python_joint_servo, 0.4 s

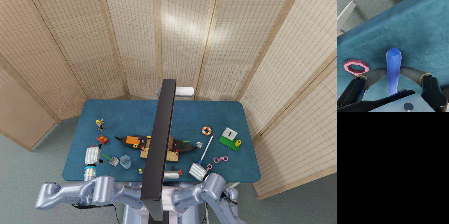R joints -37 -110 69 -90 -55 -53 -155, 215 -245 13, 40 -20 -89, 45 90 0, 17, tips 3 78 130, 5 120 137, -7 87 84, -25 86 81, -44 91 80. L joints 5 -67 -2 -112 87 91 23, 274 377 172, 46 -27 -85, 89 20 42, 98, tips -1 38 136, -2 153 144, 11 83 87, 29 83 82, 48 89 80. Camera -164 -31 1333, 55 0 -83, 2 -100 2
right.servo_j([-0.639, -1.917, 1.197, -1.566, -0.965, -0.919, -2.706])
right.gripper.move(0.017)
right.move_thumb(0.003, 0.078, 0.130)
right.move_index(0.005, 0.120, 0.137)
right.move_middle(-0.007, 0.087, 0.084)
right.move_ring(-0.025, 0.086, 0.081)
right.move_little(-0.044, 0.091, 0.080)
left.servo_j([0.089, -1.170, -0.036, -1.955, 1.522, 1.585, 0.393])
left.gripper.move(0.098)
left.move_thumb(-0.001, 0.038, 0.136)
left.move_index(-0.002, 0.153, 0.144)
left.move_middle(0.011, 0.083, 0.087)
left.move_ring(0.029, 0.083, 0.082)
left.move_little(0.048, 0.089, 0.080)

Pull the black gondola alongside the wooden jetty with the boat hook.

right.servo_j([-0.635, -1.922, 1.199, -1.554, -0.968, -0.912, -2.712])
right.gripper.move(0.000)
right.move_index(0.005, 0.120, 0.136)
